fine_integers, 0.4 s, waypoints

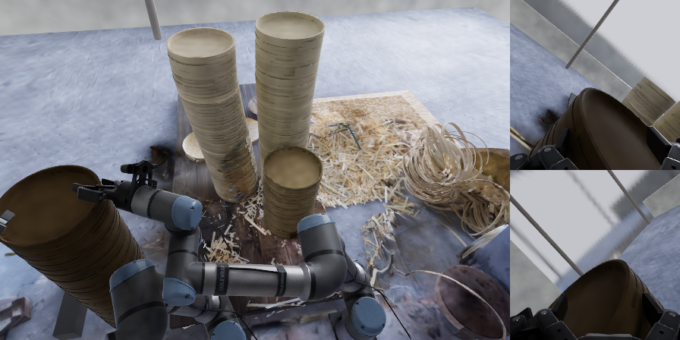R 314 561 723, 48 87 -5, 65 -40 -65, 88. L 228 734 725, 97 -21 -14, -7 -76 64, 88. Camera -244 202 1320, 67 -11 -74, -16 -99 0
31353,56055,72333,-16967,-3105,-10414,8760,22777,73444,72527,19526,4946,15655,8760

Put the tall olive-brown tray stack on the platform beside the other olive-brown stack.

30247,56187,72533,-16893,-3145,-10321,8746,22418,72837,72832,19592,4816,15579,8753
